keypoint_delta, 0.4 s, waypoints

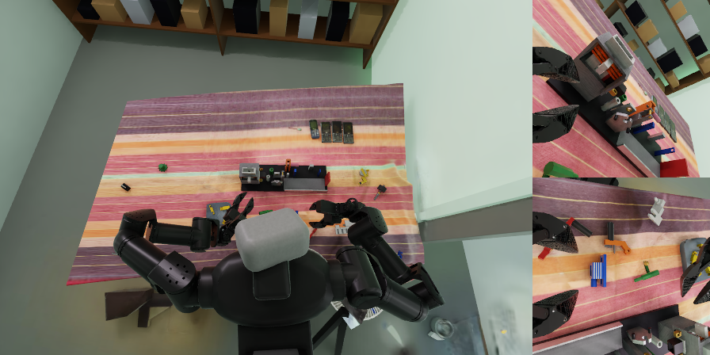R 183 1170 178, -53 85 4, 9 1 100, 54. L -103 1194 276, 40 43 81, 70 43 -57, 32. Camera 1286, -1 96 30, 100 2 0

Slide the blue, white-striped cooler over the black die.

R452581502494497498497497507 L500500500503502497497498503
